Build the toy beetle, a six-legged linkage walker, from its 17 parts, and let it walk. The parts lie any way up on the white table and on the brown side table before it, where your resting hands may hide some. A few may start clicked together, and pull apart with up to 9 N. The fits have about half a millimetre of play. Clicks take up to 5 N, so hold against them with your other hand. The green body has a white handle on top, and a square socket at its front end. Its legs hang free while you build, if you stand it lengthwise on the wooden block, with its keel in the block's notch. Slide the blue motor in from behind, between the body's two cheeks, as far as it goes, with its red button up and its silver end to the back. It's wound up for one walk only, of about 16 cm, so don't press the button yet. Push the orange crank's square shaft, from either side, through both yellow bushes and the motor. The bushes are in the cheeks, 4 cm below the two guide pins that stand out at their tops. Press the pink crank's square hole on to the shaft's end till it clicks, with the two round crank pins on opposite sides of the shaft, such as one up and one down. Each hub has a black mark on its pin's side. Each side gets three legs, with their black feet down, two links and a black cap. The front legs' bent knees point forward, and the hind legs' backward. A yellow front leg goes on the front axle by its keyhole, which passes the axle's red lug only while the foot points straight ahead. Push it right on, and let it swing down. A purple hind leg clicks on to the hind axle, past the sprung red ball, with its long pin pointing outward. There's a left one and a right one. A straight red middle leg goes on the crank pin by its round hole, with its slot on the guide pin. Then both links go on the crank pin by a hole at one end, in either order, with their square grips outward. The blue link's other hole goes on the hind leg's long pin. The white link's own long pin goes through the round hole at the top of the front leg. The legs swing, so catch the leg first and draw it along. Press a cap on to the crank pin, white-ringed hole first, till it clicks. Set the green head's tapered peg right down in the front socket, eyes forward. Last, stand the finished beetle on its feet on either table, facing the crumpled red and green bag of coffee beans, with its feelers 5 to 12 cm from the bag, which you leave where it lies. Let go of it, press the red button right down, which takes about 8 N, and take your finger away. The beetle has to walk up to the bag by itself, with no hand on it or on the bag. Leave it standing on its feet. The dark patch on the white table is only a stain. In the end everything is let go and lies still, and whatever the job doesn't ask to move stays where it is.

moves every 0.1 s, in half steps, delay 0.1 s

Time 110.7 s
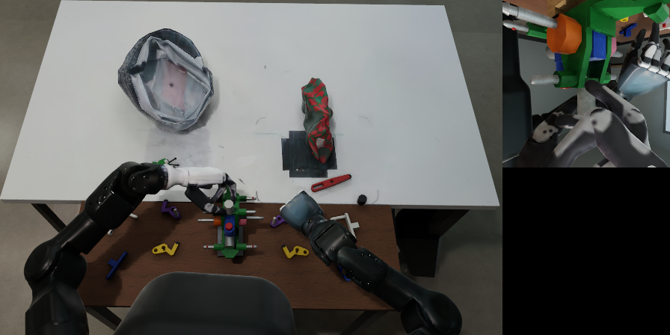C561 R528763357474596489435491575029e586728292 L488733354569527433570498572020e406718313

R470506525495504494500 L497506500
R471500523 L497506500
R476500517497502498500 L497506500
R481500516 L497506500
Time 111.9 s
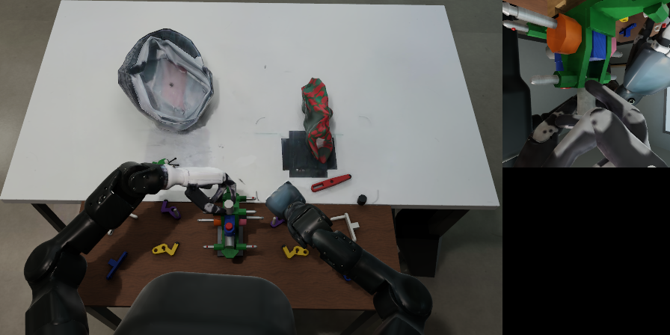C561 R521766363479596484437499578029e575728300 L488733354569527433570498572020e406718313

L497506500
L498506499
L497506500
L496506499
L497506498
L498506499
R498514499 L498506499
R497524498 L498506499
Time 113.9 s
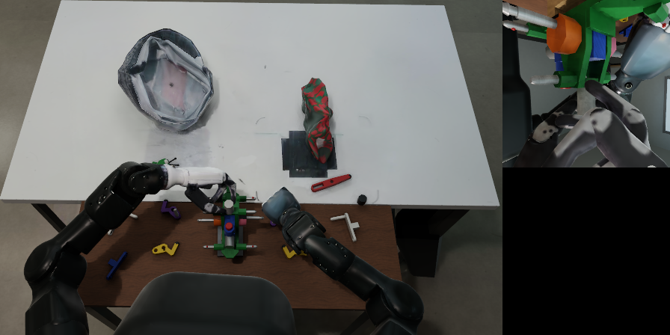C561 R519773363480597485437499578021e572733298 L488733354569527433570498572020e406718313

R499506494497500500483 L498506499
R498504496 L498506499
L497506498
L496506499
L498506499
L498506499
L498506499
L498506499
L498506499
R500476497 L498506499
R500450497 L498506499
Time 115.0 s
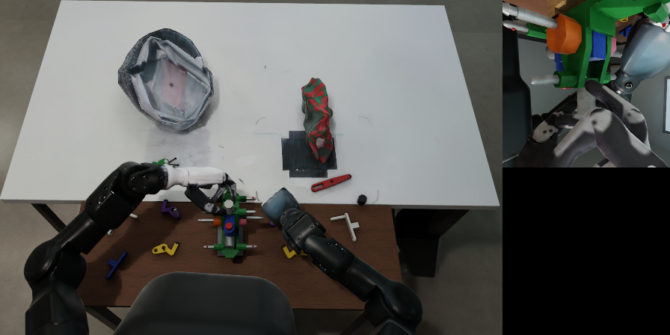C561 R519774363479596483437500578021e572733297 L488733354569527433570498572020e406718313

R500448497499504512490 L496506499
R502454501498510523490 L496506499
R506474492493512527490 L498506499
R506486485491512530490 L498506499
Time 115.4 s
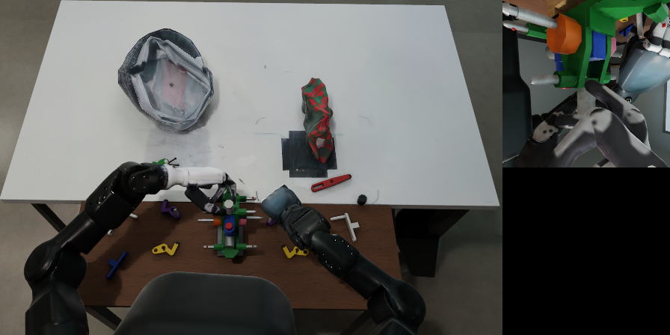C561 R516766360467592480440496580021e573732297 L488733354569527433570498572020e406718313

R506490482489514532490 L498506499
R506492482489514532490 L498506499
R504492481489514532490 L498506499
R504494481489514532490 L498506499
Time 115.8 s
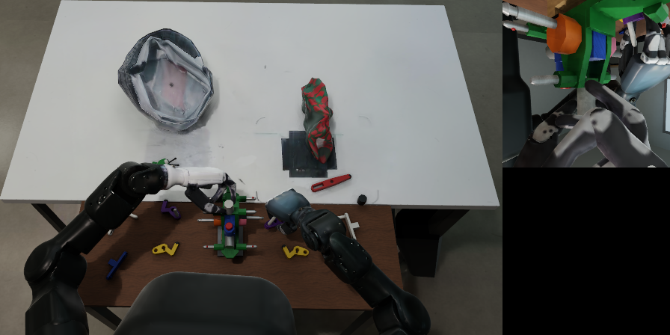C561 R515764356444579476449490585021e575736292 L488733354569527433570498572020e406718313

R502494480489512532490e497536459 L498506499
R502496480489512532490e493538458 L497506498
R494498474487512532490 L496506499
R490498473486510534490 L498506499
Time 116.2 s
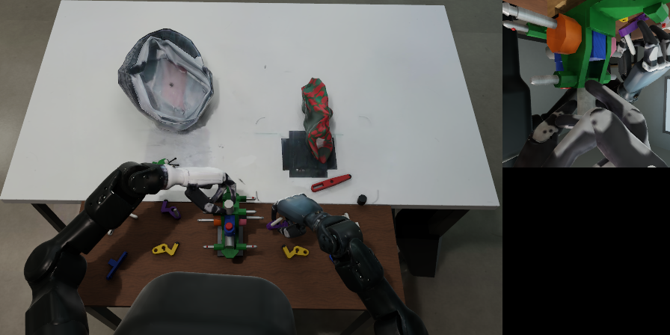C561 R516762353425562476460486591021e576742285 L488733354569527433570498572020e406718313

R495492479488512533490 L498506499
R497494480489514532490 L498506499
R495496477488514533490e473540456 L498506499
R495496477488512533490e467540454 L498506499
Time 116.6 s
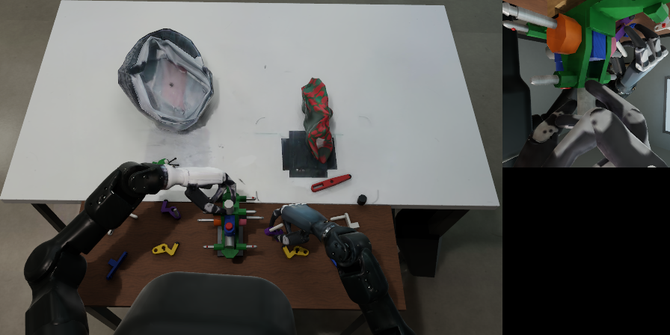C561 R514760349411540479471486595021e574748278 L488733354569527433570498572020e406718313

R485498472487510535490 L498506499
R485498472486510534490 L498506499
R490496476486512534490 L498506499
R494494478488512533490 L498506499
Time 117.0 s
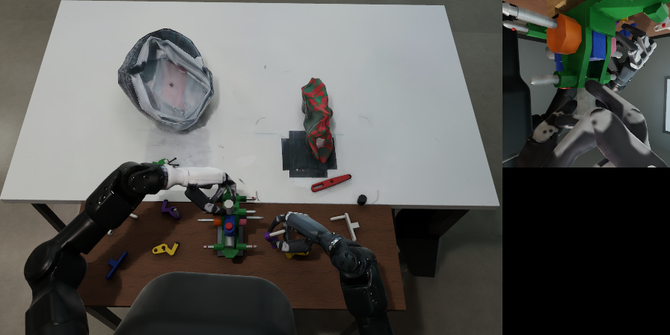C561 R513758344402514483482489598021e568754270 L488733354569527433570498572020e406718313

R492494477488512533490 L498506499
R492494477488512533490e453528456 L498506499
R493498485493508520490e459520471 L498506499
R488498486493506517490 L497506498
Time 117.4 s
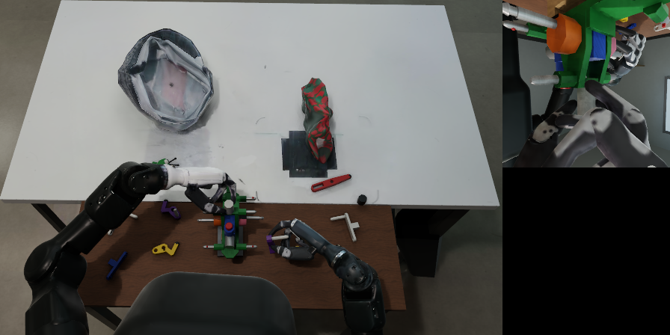C561 R512757341401491492492494600021e562759262 L488733354569527433570498572020e406718313

R490494486493506520490 L498506499
R495492487494508523490 L498506499
R497498490495506514490 L498506499
R493498495497504508490 L498506499
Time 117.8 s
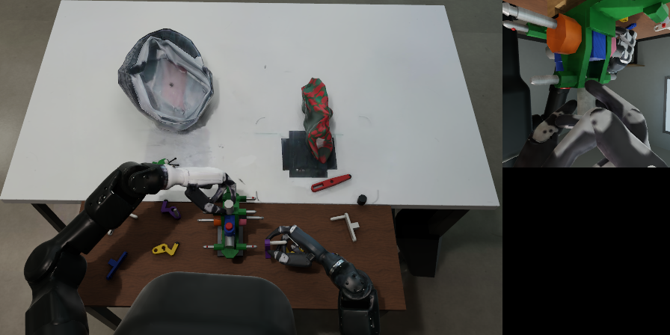C561 R510756338403477496496498600021e557761258 L488733354569527433570498572020e406718313

R490494497497504508490 L498506499
R490492497498504506490e469506495 L498506499
R494494501e475504497 L498506499
R494496501 L498506499
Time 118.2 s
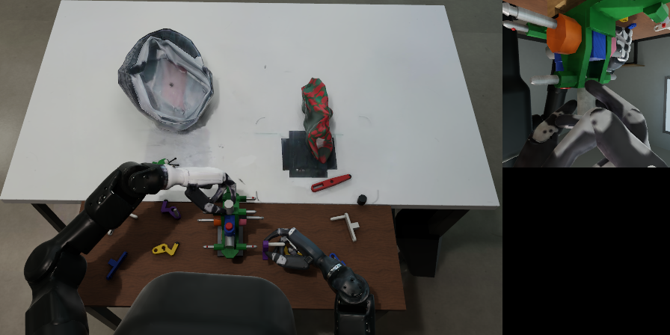C561 R509756337404473499499500600021e553762256 L488733354569527433570498572020e406718313

L498506499
L498506499
L497506500
L498506499
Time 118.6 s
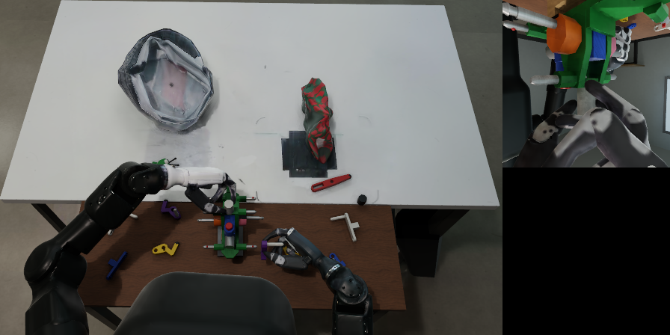C561 R508756337404472499499501600021e552763256 L488733354569527433570498572020e406718313

L497506498
L498506499
R498498499 L498504499
R496494499 L498506499
R493494500 L498506499
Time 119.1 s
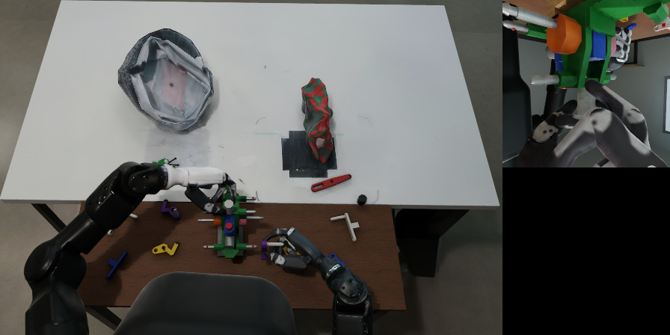C561 R508755337404473499499500600021e551763256 L488733354569527433570498572020e406718313

R490496500 L498504499
R493498500 L498506499
R497498500 L498506499
R499500502 L498506499
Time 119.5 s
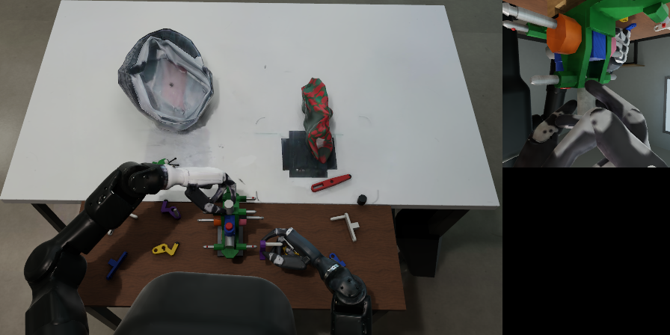C561 R508755337404473499499500600021e551763256 L488733354569527433570498572020e406718313

L498504499
L498504499
L498506499
L498506499
L498506499
R496500499 L498506499
R493500500 L498506499
R490500500 L498504499
R490500500 L498504499
R492500501 L498506499
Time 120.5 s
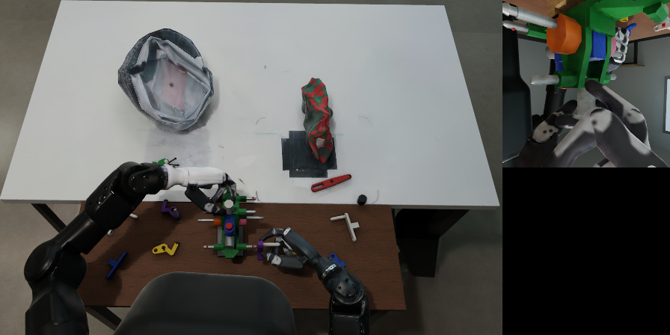C561 R506755337404473499498501600021e550763256 L488733354569527433570498572020e406718313

R492500501 L498506499
R493502500e477502501 L498506499
R491506499e476502500 L498506499
R490502497 L498506499
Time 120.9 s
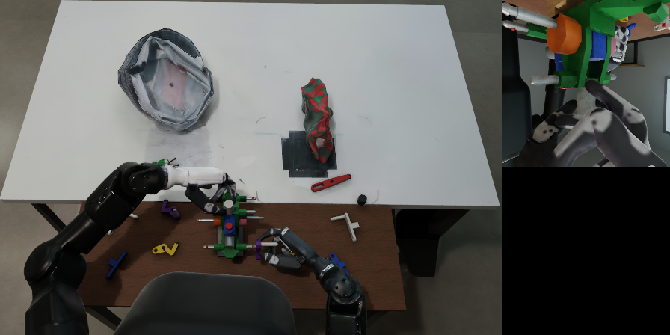C561 R505755337404473499499500600021e548763256 L488733354569527433570498572020e406718313

R495502497 L498504499
R500502497 L498504499
L498506499
L498506499
L498506499
L498506499
L498506499
R493500500 L498506499
R486500500 L498504499
R483500500 L497504498
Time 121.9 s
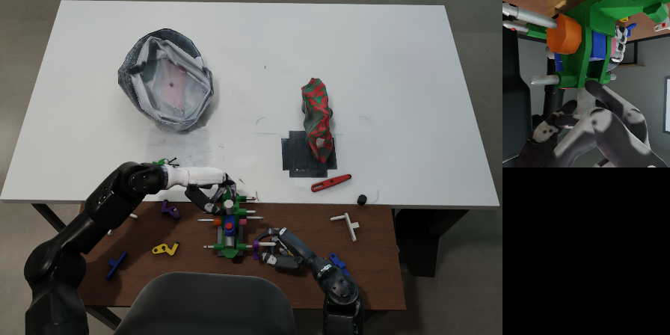C561 R504755337404473499499500600021e546763256 L488733354569527433570498572020e406718313

R478500499 L498506499
R486500500 L498504499
R486500500 L498504499
R484502501 L498506499
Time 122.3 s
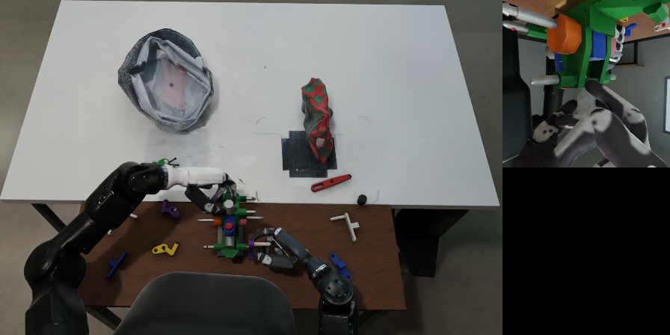C561 R501755337404473499499500600021e544763256 L488733354569527433570498572020e406718313

R486500500e479500502 L498506499
R493500500e483500503 L498504499
R493498500 L498504499
R493500500 L498506499
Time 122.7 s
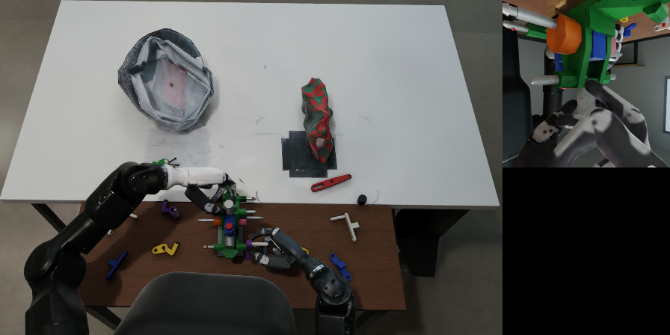C561 R500755337404473500500500600021e542763256 L488733354569527433570498572020e406718313

R494500498 L498506499
R494500498 L498506499
R494500498 L498504499
R496500499 L498504499
R496500499 L498506499
R497500500 L498506499
R500502500 L498504499
R500502500499500502523 L498506499
R500502500499500502523 L498506499
R500502500499500502514 L498504499
R504500501500500500505 L498506499
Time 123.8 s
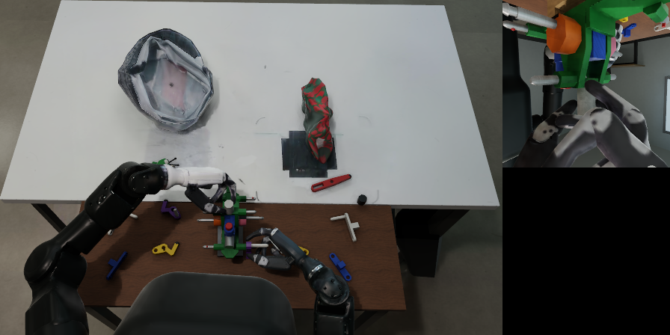C561 R499756337404472499499500600032e541763255 L488733354569527433570498572020e406718313

R504500501 L498506499
R506500502 L498504499
R504500501 L498504499
L498506499
L498506499
L498506499
L498504499
L498506499
L498506499
L498504499
L498506499
R526508501 L498506499
R552514500 L498504499
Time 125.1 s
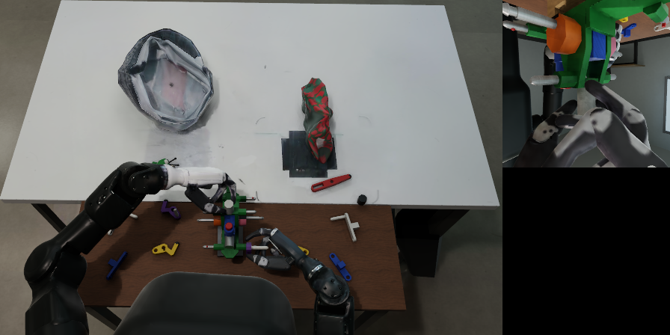C561 R499755337404471498498500600033e542763256 L488733354569527433570498572020e406718313

R551500504505498489505 L498506499
R531478505511492478505 L498506499
R514460508518488471506 L498504499
R505450511522486469506 L498504499
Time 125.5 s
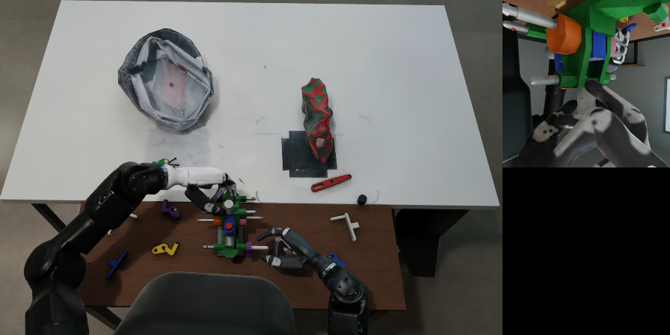C561 R506754337402479494494497600035e549762258 L488733354569527433570498572020e406718313

R503454512523486467507 L498506499
R505460513524486466506 L498506499
R508466513523486467507 L498504499
R509470511523486467506e561466549 L498504499
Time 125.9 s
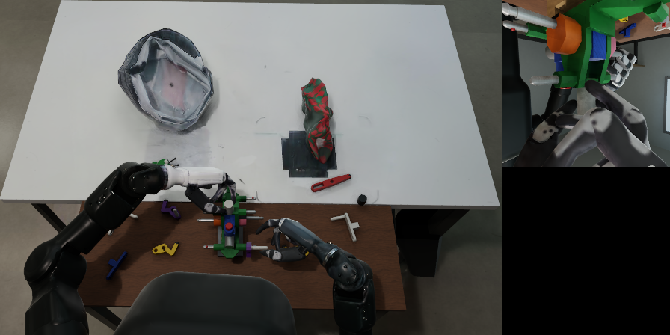C561 R506747338402502482482485597040e557759267 L488733354569527433570498572020e406718313

R512476511523486465507e563462545 L498506499
R520480514523488465506 L498504499
R524484515524488466507 L498504499
R517490510523486467506 L498504499
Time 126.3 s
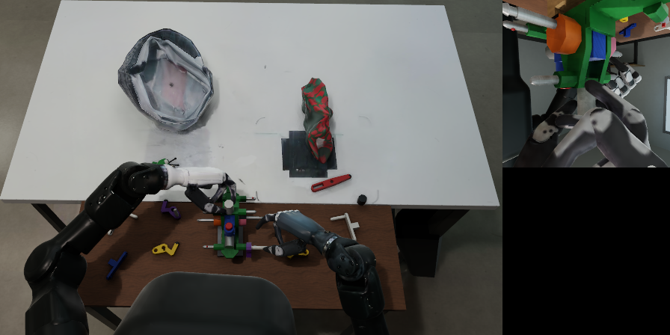C561 R507744339407527474467478592045e566753275 L488733354569527433570498572020e406718313

R522494511522486466507e557454534 L498506499
R522498511522484466506e562450534 L498506499
R534500514523486465507 L498504499
R536502516522488466506 L498504499
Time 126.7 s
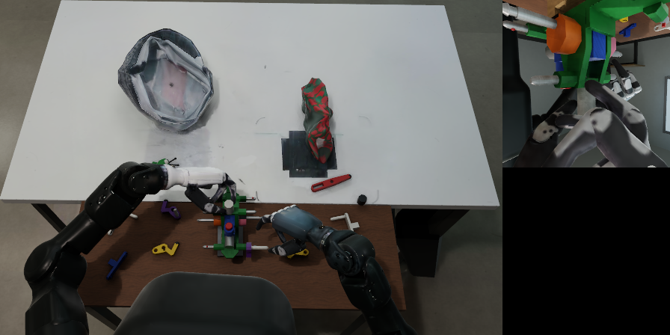C561 R510745339420551468451476584050e575746281 L488733354569527433570498572020e406718313

R533508512522486466505 L498506499
R533514512519484467500e550450519 L498506499
R536518511519486467500e554446517 L498504499
R547516517520488465500 L498506499
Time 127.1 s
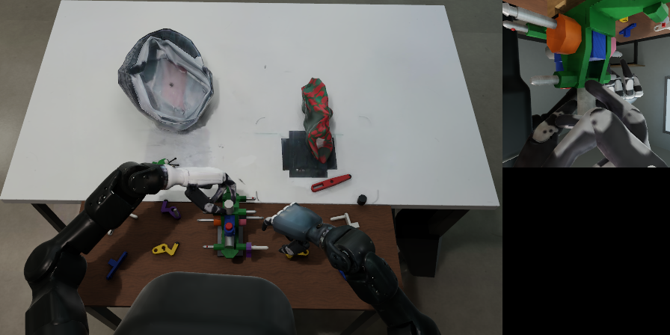C561 R514749340438571467436478574054e582739284 L488733354569527433570498572020e406718313

R552522517520488465500 L498504499
R545530513517486466500 L498504499
R546534511516486467500e532468501 L498506499
R543532511514488470500e530470499 L498506499
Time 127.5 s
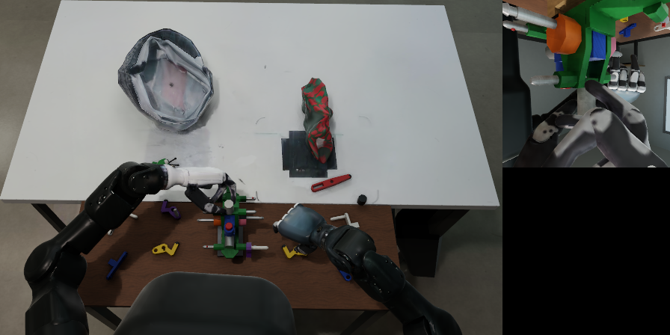C561 R522755341460587471424487564054e589732285 L488733354569527433570498572020e406718313

R538520512511494478500 L498504499
R527516510508496486500 L498504499
R521520505505494489500 L498506499
R519522504505494489500 L498506499
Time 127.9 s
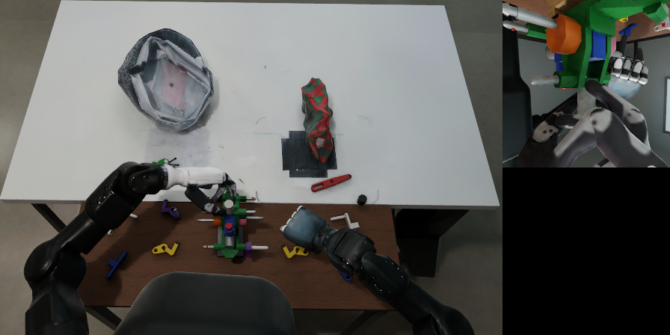C561 R528759343475594475419494558054e592729285 L488733354569527433570498572020e406718313

R517518504504496491500 L498506499
R512516501502498494500e510486503 L498506499
R510514503502498494500e510486503 L498506499
R515508506503500492500 L498504499
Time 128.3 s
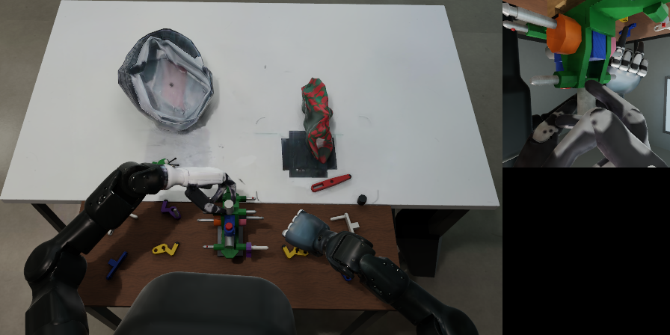C561 R531764342481595476417498555054e594728284 L488733354569527433570498572020e406718313

R513506509505500493500 L498504499
R508508506503498495500 L498506499
R503506502 L498506499
Re505490503 L498506499
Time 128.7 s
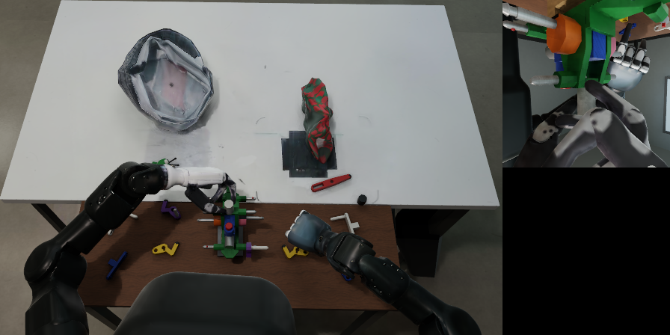C561 R533765343485596477417500555054e594727284 L488733354569527433570498572020e406718313

Re505490503 L498504499
R503496507 L498504499
R501494506 L498506499
R500496503 L498506499
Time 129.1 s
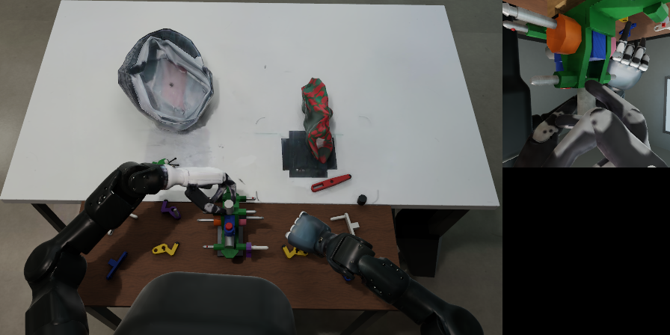C561 R533766343486596477416501554054e595726284 L488733354569527433570498572020e406718313

L498504499
L498504499
L498506499
L498506499
L498504499
R497516498 L498504499
R493526495 L498506499
R495528494 L498506499
R494528491 L498504499
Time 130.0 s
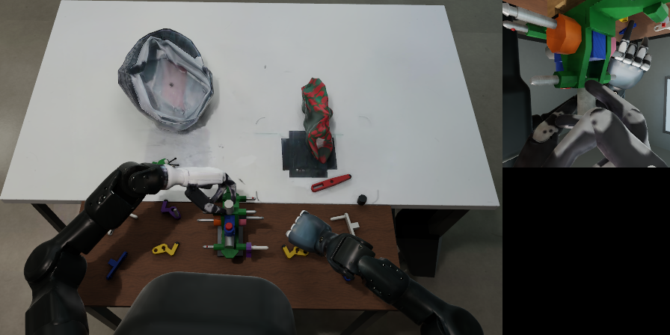C561 R533767344486597479416500555054e595727284 L488733354569527433570498572020e406718313

R495524494 L498504499
R496522492 L498506499
R495520494e500500500 L498506499
R495520494e500498500 L498506499
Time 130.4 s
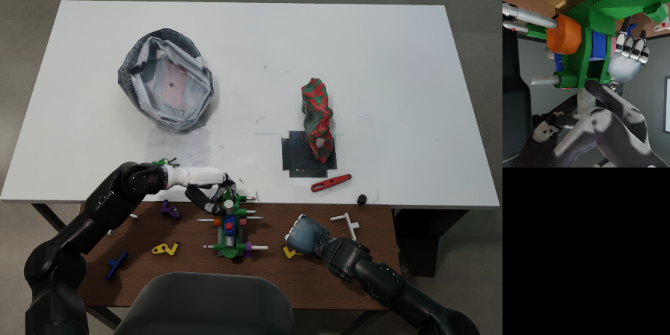C561 R532771343485597478416500555054e594728283 L488733354569527433570498572020e406718313

R500516497 L498506499
R500512500 L498504499
R498508499501500498460 L498504499
R498506499500500500460 L498506499
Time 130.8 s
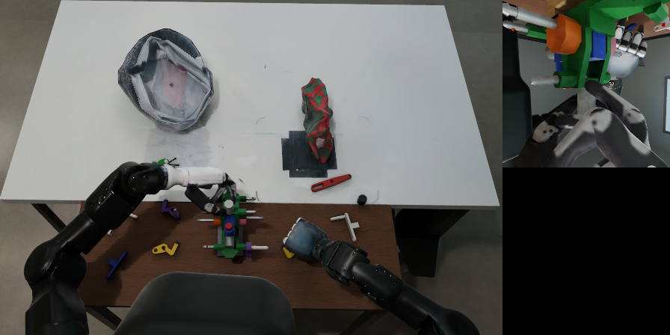C561 R532773342486597479416500555045e594729283 L488733354569527433570498572020e406718313

R500504497500500500467 L498506499
R500504497500500500468 L498506499
R500504497498500499468 L498504499
R500504497 L498504499
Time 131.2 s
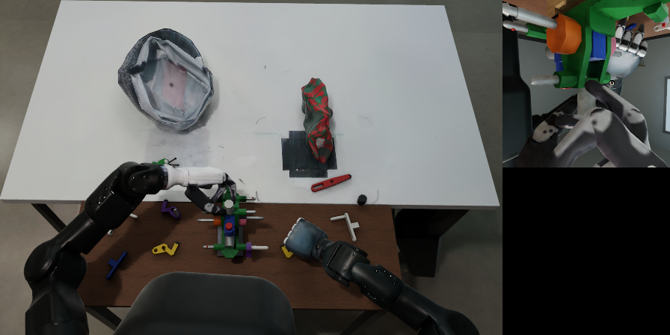C561 R532773342485597479416499555036e594728283 L488733354569527433570498572020e406718313

R498504499 L498504499
R498504499 L498504499
L498506499
L498506499
L498504499
L498504499
L498504499
R500476497 L498504499
R500450500 L498506499
R493450510492500511490 L498506499
R493458524488504521490 L498504499
R497474528481506523490 L498506499
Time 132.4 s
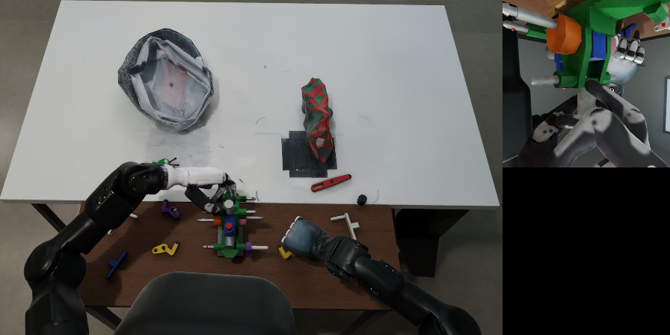C561 R530769341480594471417499555036e594727285 L488733354569527433570498572020e406718313

R493480527477508525490 L498506499
R492482531479510526490 L498506499
R489484529479510526490 L498504499
R486486527479512526490e491484523 L498504499
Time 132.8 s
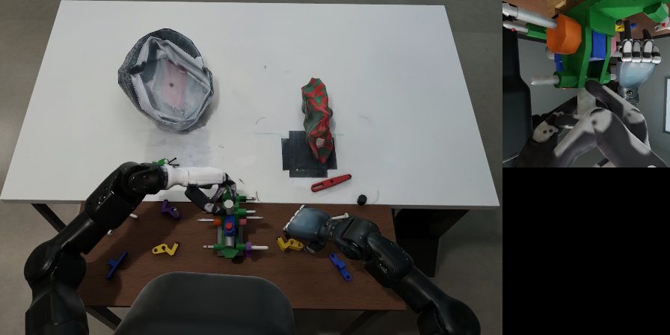C561 R529766344462582457421495561036e593725288 L488733354569527433570498572020e406718313

R484484526479512526490e489486522 L498506499
R489482529480514525490 L498506499
R486482530480516525490 L498504499
R483486524479516526490 L498504499
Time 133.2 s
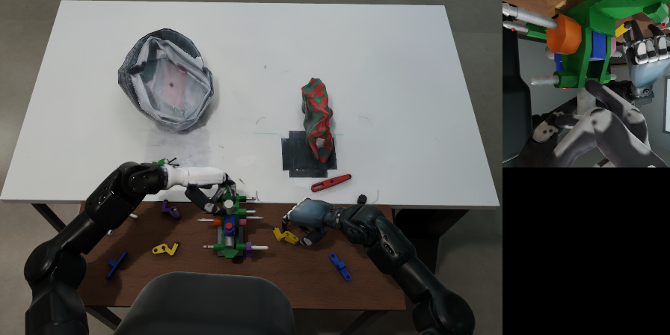C561 R526765348443564449429491569036e591724291 L488733354569527433570498572020e406718313

R482488522479516526490 L498506499
R483488520477516525490 L498506499
R482488519477518525490 L498504499
R482488522478520524490 L498504499
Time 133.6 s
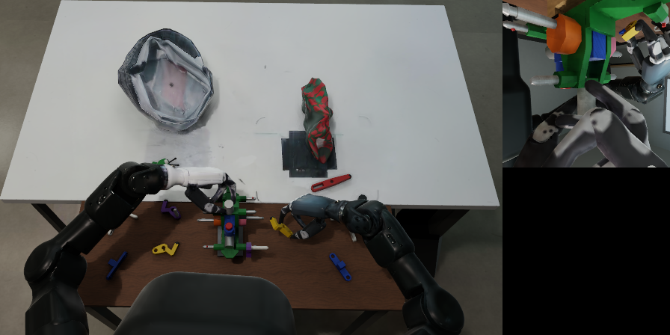C561 R523763352426543448439492579036e587726293 L488733354569527433570498572020e406718313

R482490519478520524490 L498506499
R482492519478520524490 L498506499
R483492517476522523490 L498504499
R483492517478522521490 L498504499
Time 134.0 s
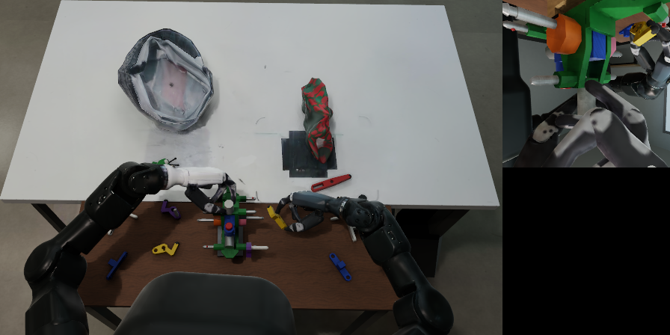C561 R519761356413522455453496588036e583729294 L488733354569527433570498572020e406718313

R483492517479522522490 L498506499
R483492517478524521490 L498506499
R483492517478526521490 L498504499
R482492514478524521490 L498504499
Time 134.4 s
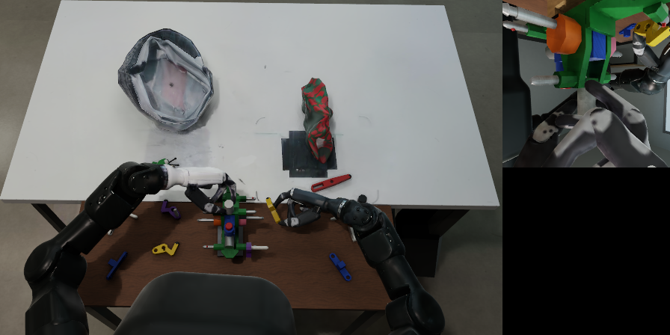C561 R517760360405502469469506595036e580732293 L488733354569527433570498572020e406718313

R481490513478524521490 L498506499
R480490515479524519490 L498506499
R481488513479524519490 L498504499
R485492507489514512490 L498504499
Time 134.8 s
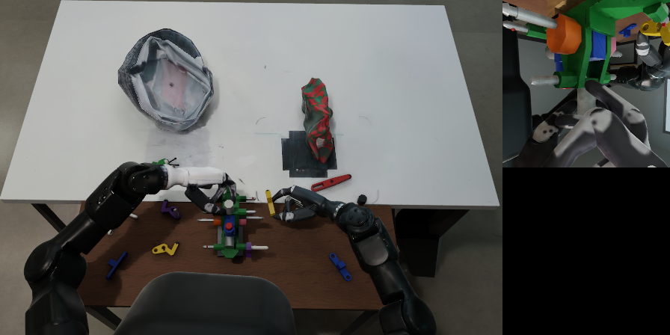C561 R514758363402485488485519597036e577736291 L488733354569527433570498572020e406718313

R487492505490512510490 L498504499
R489490509487516511490 L498504499
R487490511487516511490e500502497 L498506499
R485492507490512510490e504496501 L498504499
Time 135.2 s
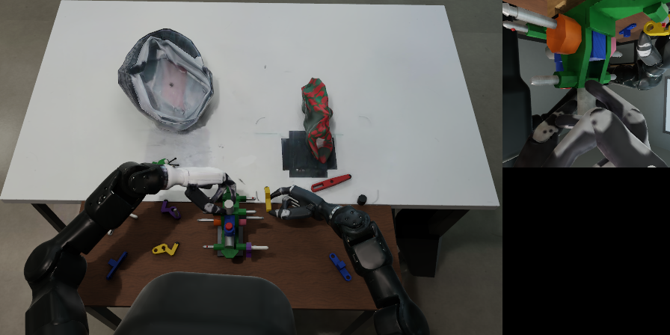C561 R511758365403477501494528596036e575739290 L488733354569527433570498572020e406718313

R490492507495508504490 L498504499
R491488509498506503490 L498506499
R494488505 L498504499
R496490502 L498504499
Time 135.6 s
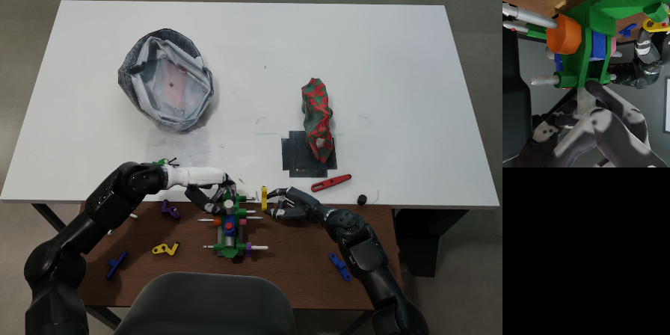C561 R509758365404474508499534594036e575739290 L488733354569527433570498572020e406718313

R500490503 L498506499
R500490503 L498506499
R500490503 L498504499
R502490504 L498504499
R502494504 L498506499
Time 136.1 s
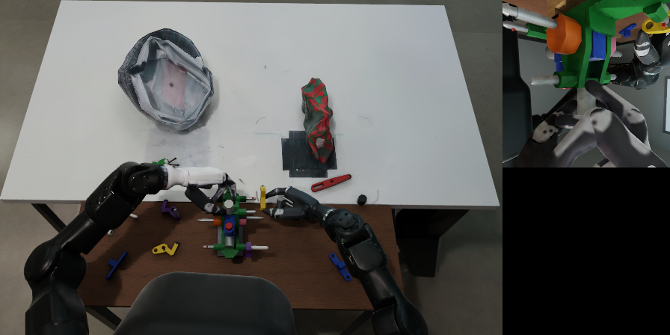C561 R509758365404473508498533594036e575739290 L488733354569527433570498572020e406718313

R502496501 L498506499
R502496501 L498504499
L498504499
L498506499
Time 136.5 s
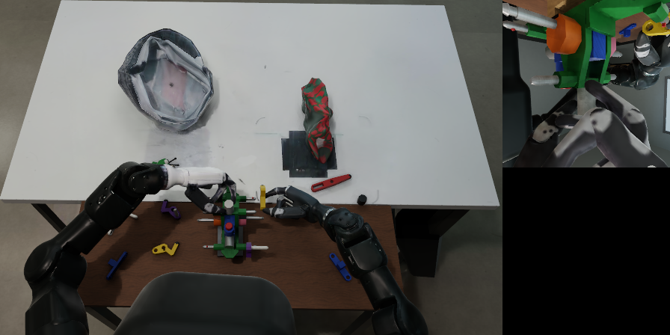C561 R508757365404473508498533594036e575739290 L488733354569527433570498572020e406718313

L498504499
R494496501501500498490 L498506499
R490492500502500497490 L498506499
R490494500 L498504499
R496498499e507492505 L498504499
Re508494503 L498506499
